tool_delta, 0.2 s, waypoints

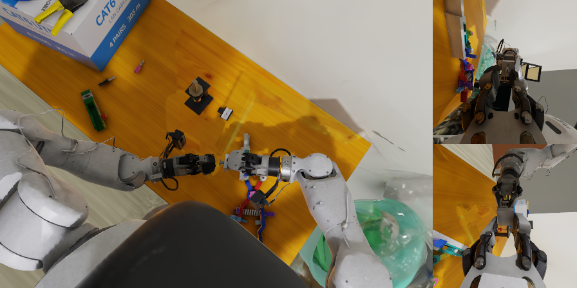R 42 864 163, -98 18 11, -15 -96 24, 32. L -15 877 171, 99 0 16, -4 -97 25, 17. Camera 1039, 0 97 25, 100 0 0

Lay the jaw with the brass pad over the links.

R505500470515500497488 L498501485500499500506
